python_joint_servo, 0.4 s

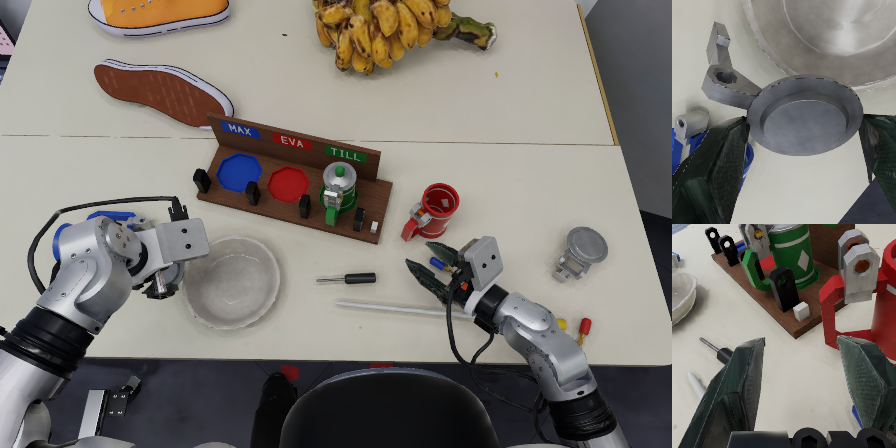R joints 0 -41 -1 -29 49 33 20, 281 -109 73, 70 65 -30, 61 -76 -23, 43. L joints -72 92 -66 -12 -20 40 -67, 273 263 92, 17 -6 -98, -95 -28 -15, 59. Camera 79 30 678, 39 -2 -92, -5 -100 0
right.servo_j([0.007, -0.722, -0.013, -0.514, 0.853, 0.573, 0.351])
right.gripper.move(0.043)
left.servo_j([-1.265, 1.608, -1.153, -0.201, -0.357, 0.706, -1.166])
left.gripper.move(0.059)

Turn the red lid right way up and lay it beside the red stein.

right.servo_j([0.033, -0.673, -0.041, -0.491, 0.981, 0.594, 0.397])
right.gripper.move(0.044)
left.servo_j([-1.330, 1.513, -1.066, -0.157, -0.461, 0.711, -1.165])
left.gripper.move(0.018)
